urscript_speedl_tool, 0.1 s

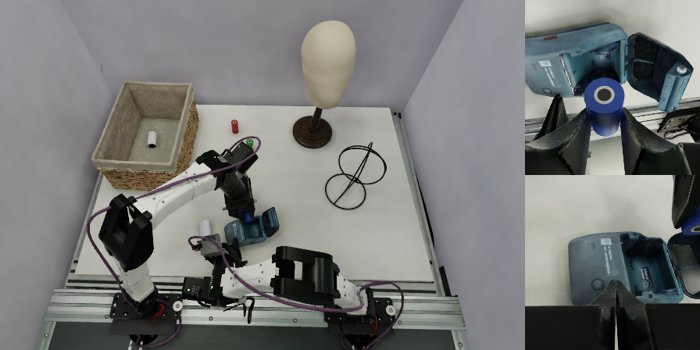R -82 934 320, 5 20 98, 89 -45 4, 0. L -41 874 380, 26 96 6, 95 -27 15, 26. Camera 991, 0 86 51, 100 0 0

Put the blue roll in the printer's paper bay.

speedl(in_tool([0.000, 0.000, 0.000, -0.02, 0.01, -0.05]), a=5) # right
rq_move(255) # right
speedl(in_tool([-0.009, 0.013, 0.074, 0.01, -0.12, -0.04]), a=5) # left
rq_move(228) # left
